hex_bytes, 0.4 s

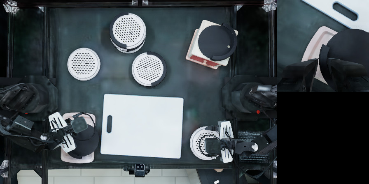R 284 803 -163, -39 92 -2, 4 -1 -100, 50. L -280 792 -120, 18 98 10, 44 1 -90, 17. Camera 867, -1 100 3, 100 1 0

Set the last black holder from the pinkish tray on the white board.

9EF9567A881F7EC84D2E2AAD8B589B8127FF800FFF
